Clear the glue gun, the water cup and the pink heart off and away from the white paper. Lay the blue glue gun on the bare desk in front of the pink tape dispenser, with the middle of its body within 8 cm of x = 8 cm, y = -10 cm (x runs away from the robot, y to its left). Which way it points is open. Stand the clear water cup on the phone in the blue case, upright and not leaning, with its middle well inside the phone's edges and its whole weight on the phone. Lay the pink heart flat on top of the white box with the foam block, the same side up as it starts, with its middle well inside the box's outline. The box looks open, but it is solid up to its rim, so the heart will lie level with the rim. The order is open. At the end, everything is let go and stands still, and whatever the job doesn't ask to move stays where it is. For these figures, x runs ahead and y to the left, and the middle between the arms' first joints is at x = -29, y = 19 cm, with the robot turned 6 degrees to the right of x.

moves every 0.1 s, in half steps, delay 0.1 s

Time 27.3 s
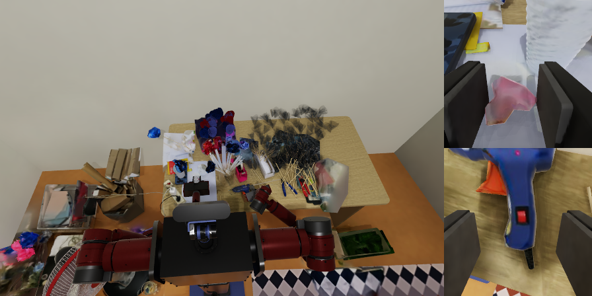C556 R534831392486594531592500539047e587795329 L451834423493550586600499509030e403793319

hold
L518510476499508503500e502508480
L561528421499522503500e509522435
L587536381497528499500e512528403
L569528399497522499500e511518418
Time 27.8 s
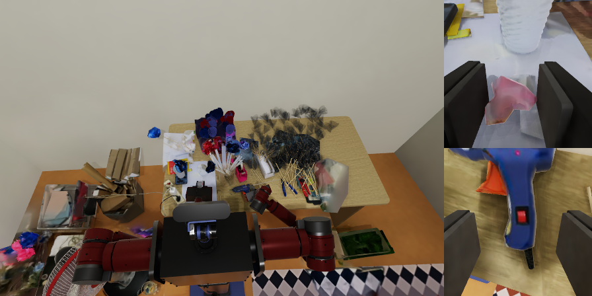C556 R534831392486594531592500539047e587795329 L460837412502549587600500498030e404795312

L527514455497508499500e504508463
L503504489
hold
hold
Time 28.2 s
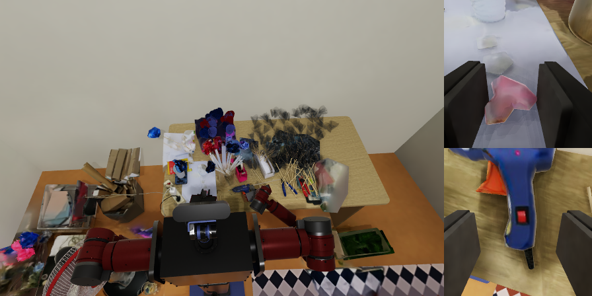C556 R534831392486594531592500539047e587795329 L465839403508550586600500491030e405797303

hold
L502510499
L502518499
L498512501
L498508501
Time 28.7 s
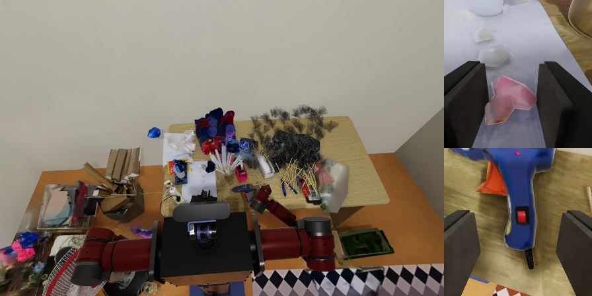C556 R534831392486594531592500539047e587795329 L466841403508551586600500491030e406797304

L498504501500500500518e507498492
L499502503500500500518e506498490
hold
hold
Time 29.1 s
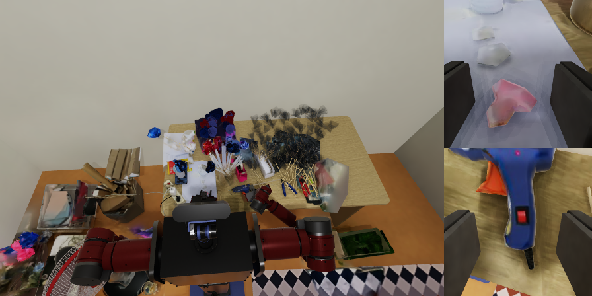C556 R534831392486594531592500539047e587795329 L466842403508550586600500491048e406797303

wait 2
L500454500
L500410500
L502444496
L502488496
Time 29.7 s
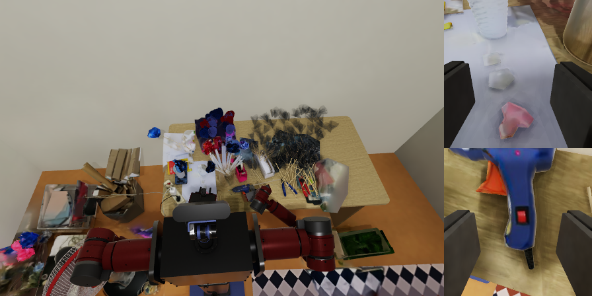C556 R534831392486594531592500539047e587795329 L465831403508550586600500491048e408797300

hold
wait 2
L491492505503500501500e496502498
L462474515506496503500e489506493
L426454524511490507500e483508487
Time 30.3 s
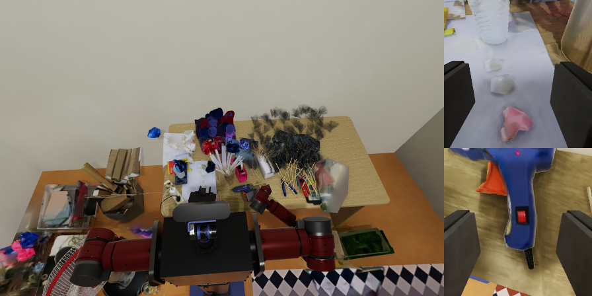C556 R534831392486594531592500539047e587795329 L464829404507549587600500492048e407797299

L395434530513486511500e477510481
L369422529514482513500e474512475
L352418520515480514500e471512473
L349422510515478514500e471510473
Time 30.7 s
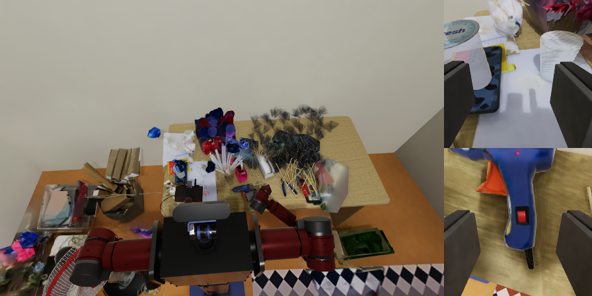C556 R534831392486594531592500539047e587795329 L444815409495541591600508501048e403799295

L362430501512480514500e474508475
L390446494507484512500e480506481
L433468495504490507500e487504489
L476490498e494502494
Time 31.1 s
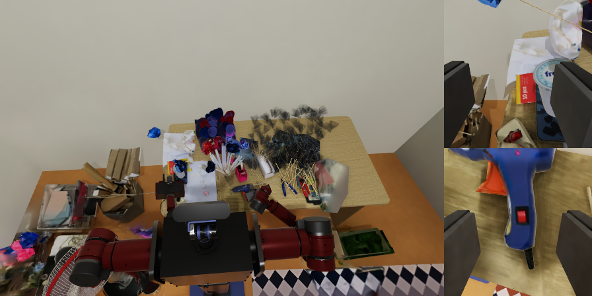C556 R534831392486594531592500539047e587795329 L413799410477531592597518518048e398801290

L495500499
hold
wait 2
R488502500e495498503
R457510501499494503500e483496514
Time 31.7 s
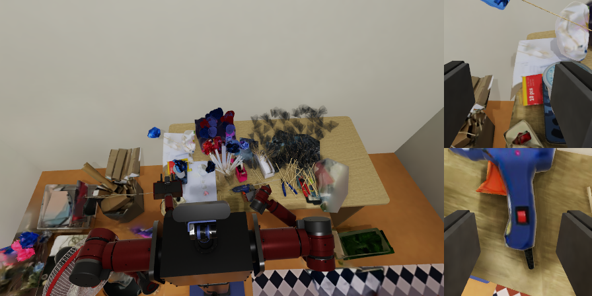C556 R534831392486594531592500539047e586795330 L411798410476530592596519519048e398801290

R416516502496488505500e466490529
R387520500494484506500e449484540
R366522499497482506500e438478545
R357522496498482504500e427468549
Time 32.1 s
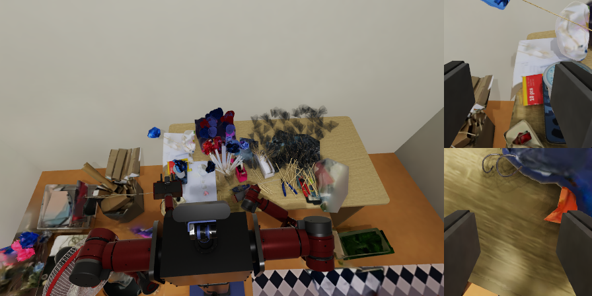C556 R514836392480594527588505547047e578792336 L411799410476530592596519519048e397801290

R361522494498484501500e420460550
R368518499500486500500e418452547
R384512506503490498500e417448540
R400504518508494498500e422446533
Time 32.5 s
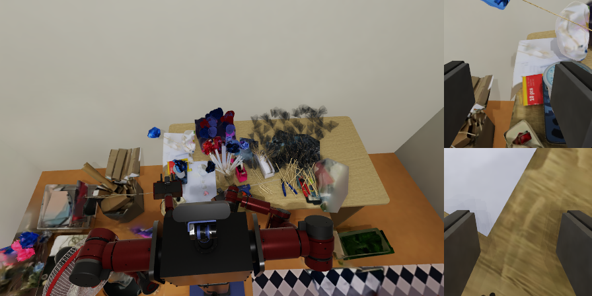C556 R484841391476594523582507557047e562784346 L411799410476530592596519519048e397801290

R419500528511496499500e429446525
R437494534512500498500e438450517
R454488536512502498500e449456511
R467484531512502500500e464468505
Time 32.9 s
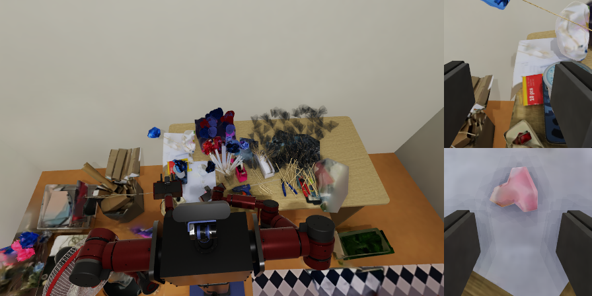C556 R468841397476593529581503558047e548773351 L411799410476530592596519519048e397801290

R483490519507502500500e479482503
R492496507e491492500
hold
hold
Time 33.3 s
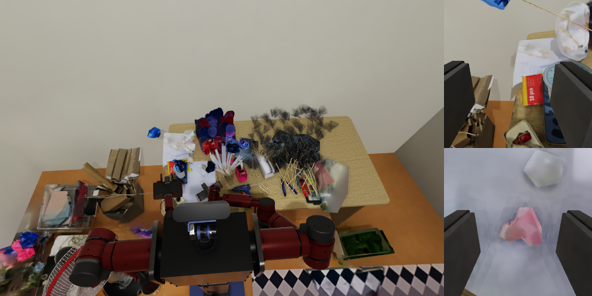C556 R464840401476591533582500557047e543769351 L411799410476530592596519519048e397801290

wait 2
R500506504e494498497
R497520511e483496491
R494522510e480494489
R498510504e487496494
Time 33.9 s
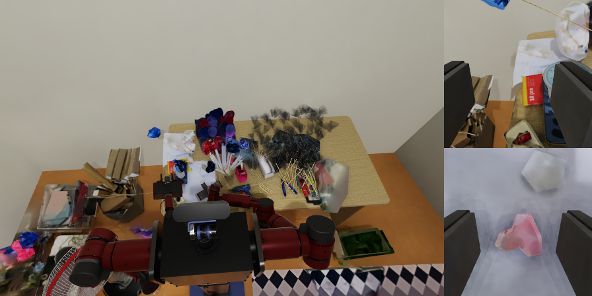C556 R464842402476591533582500557047e542769350 L411799410476530592596519519048e397801290

hold
hold
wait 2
R500502500
R500504500
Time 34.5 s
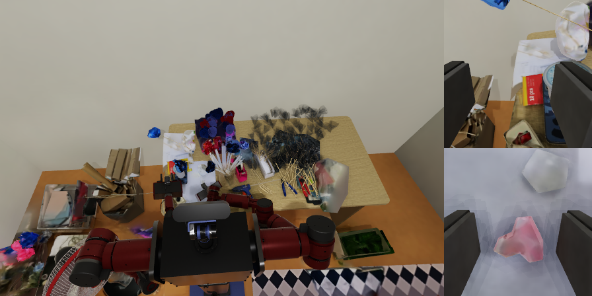C556 R464843402476591533582500557047e541769350 L411799410476530592596519519048e397801290

hold
R502502499
R500504500
R500506500
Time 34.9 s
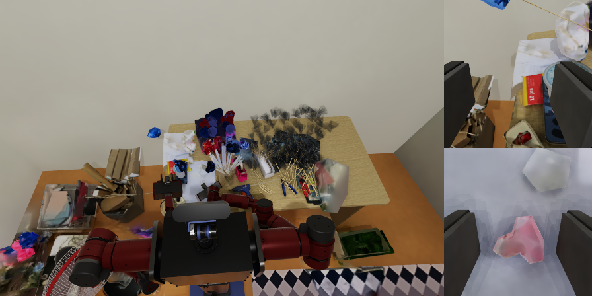C556 R464844403476591533582500557047e541769349 L411799410476530592596519519048e397801290

R500504500
R500504500
R500504500
R499504498
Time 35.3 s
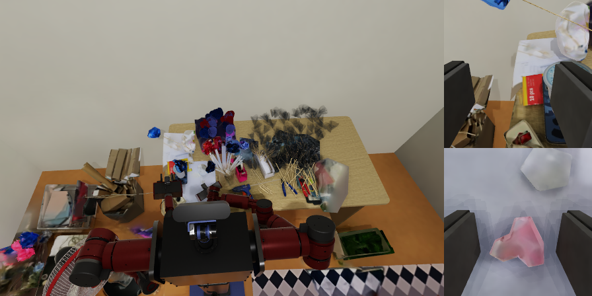C556 R464845403476591533582500557047e540769349 L411799410476530592596519519048e397801290

R499504498
R500500500
hold
hold
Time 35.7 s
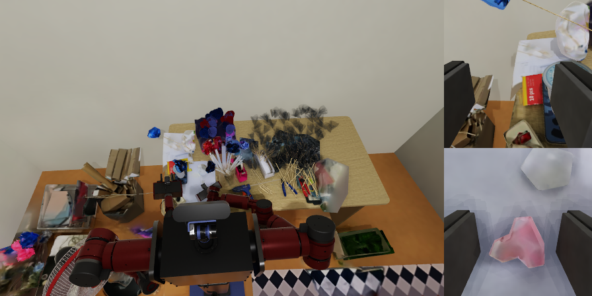C556 R464845403476591534582500557047e540769349 L411799410476530592596519519048e397801290

R501498502
R501496502
hold
hold
R501500502500500500495
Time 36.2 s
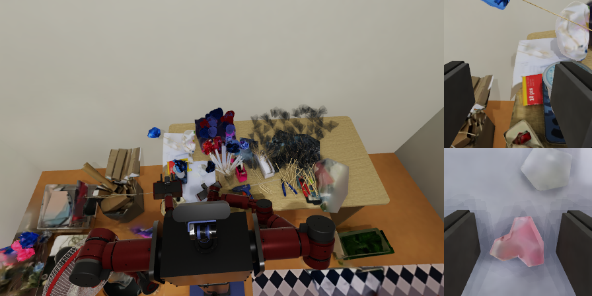C556 R464844403476591533582500557047e540769349 L411799410476530592596519519048e397801290

R501500502500500500495
R500500500500500500495
R500500500500500500495
R500500500500500500495
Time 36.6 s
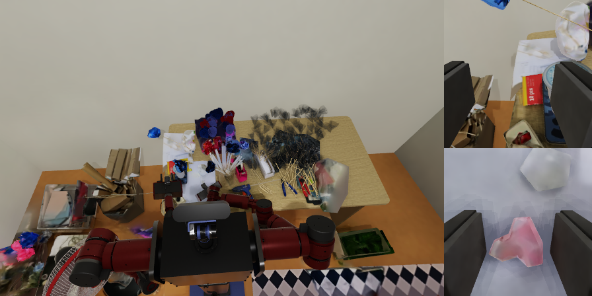C556 R464844403476591533582500557039e540769349 L411799410476530592596519519048e397801290

R500500500500500500495
R500500500500500500495
R500500500500500500495
R500500500500500500495
